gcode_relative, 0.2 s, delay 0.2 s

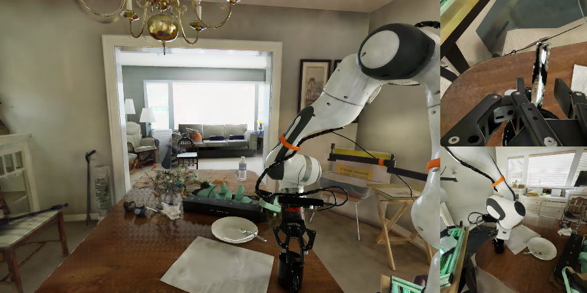R 326 -64 134, -32 59 -74, 88 48 0, 40. Camera 159 543 592, 60 -78 -18, -79 -61 1

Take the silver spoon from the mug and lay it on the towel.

G91 G1 X0.2 Y0.2 Z0.3 A0.0 B0.0 C0.0 S40.1
